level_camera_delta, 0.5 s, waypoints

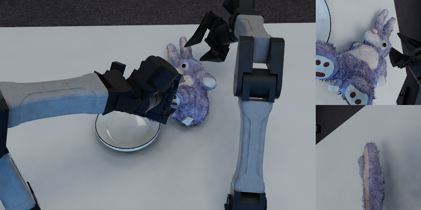R 113 815 948, -59 62 51, 70 71 -6, 68. L 48 725 683, 26 60 76, 30 -79 53, 74. Camera 913, 0 74 67, 100 0 0

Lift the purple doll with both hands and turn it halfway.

R470541533502501498499 L510552538495498500500
